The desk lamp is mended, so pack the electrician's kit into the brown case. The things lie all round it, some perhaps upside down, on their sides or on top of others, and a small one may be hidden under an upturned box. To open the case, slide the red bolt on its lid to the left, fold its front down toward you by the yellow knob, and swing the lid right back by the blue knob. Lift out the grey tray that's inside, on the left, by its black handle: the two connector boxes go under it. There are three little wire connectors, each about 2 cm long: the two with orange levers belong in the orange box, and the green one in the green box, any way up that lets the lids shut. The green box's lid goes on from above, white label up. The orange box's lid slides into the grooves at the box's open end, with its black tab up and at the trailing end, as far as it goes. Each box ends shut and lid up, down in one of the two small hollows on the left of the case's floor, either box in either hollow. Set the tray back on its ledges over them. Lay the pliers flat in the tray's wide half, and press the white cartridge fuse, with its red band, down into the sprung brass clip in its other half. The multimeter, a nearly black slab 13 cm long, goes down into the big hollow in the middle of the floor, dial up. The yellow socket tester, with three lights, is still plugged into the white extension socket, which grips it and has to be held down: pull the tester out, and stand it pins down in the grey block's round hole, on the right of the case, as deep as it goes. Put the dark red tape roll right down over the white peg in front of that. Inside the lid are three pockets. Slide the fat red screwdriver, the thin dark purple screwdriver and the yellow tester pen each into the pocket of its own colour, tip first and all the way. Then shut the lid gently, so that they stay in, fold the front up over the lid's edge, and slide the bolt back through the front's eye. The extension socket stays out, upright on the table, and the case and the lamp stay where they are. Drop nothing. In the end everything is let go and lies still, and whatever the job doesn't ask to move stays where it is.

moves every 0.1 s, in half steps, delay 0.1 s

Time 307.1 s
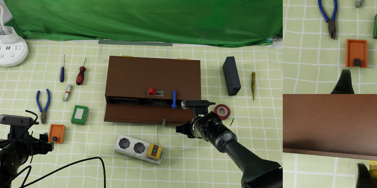C565 R546756333500597523600499504017 L424718317503583556600500494056

R500512498
R500510498
R500508498496500502521
R500508498496500502521
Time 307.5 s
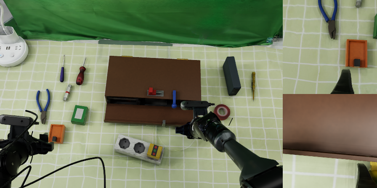C565 R546757332500598521600500504026 L424718317503583556600500494056

R500504498498502500511
hold
hold
hold
